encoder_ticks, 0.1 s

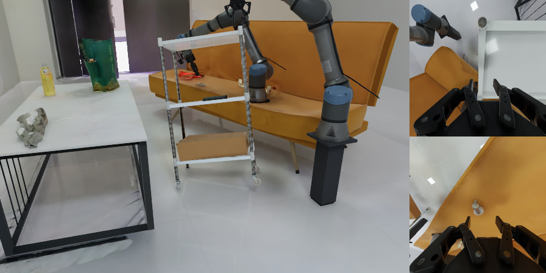R joints -137 -120 -83 -93 86 -25, 262 -890 454, -35 26 -90, -40 -91 -11, 65. L joints -137 -111 -34 -131 86 -112, 267 -116 864, -13 3 -99, 90 -42 -13, 53. Camera 1017 1517 910, -30 -88 -36, -95 32 -1
493,685,1107,987,3025,1769,65,495,784,1656,555,3030,773,53

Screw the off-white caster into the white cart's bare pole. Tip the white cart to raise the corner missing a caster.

493,687,1104,990,3025,1770,66,492,782,1658,553,3034,770,51
